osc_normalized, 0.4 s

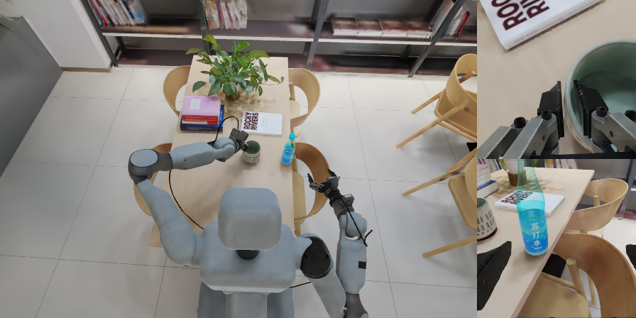R 419 -325 166, 92 28 -27, 28 -96 -2, 100. L 626 19 73, 57 -30 -77, -50 -86 -4, 11. Camera -186 9 1271, 51 3 -86, 4 -100 -2

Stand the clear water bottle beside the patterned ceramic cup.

[0.000, 0.000, 0.000, 0.000, 0.000, 0.000, -1.00, -0.044, 0.021, 0.047, 0.002, 0.003, 0.002, 0.40]
